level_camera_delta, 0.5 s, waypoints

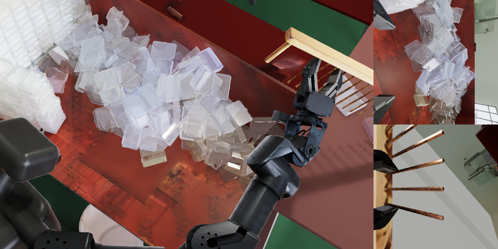R 342 862 753, 33 -50 80, -86 -50 4, 61. L -430 1305 804, 74 31 59, 62 1 -79, 107. Camera 1457, 0 83 56, 100 0 0

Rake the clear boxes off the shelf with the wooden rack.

R454515474499500501459
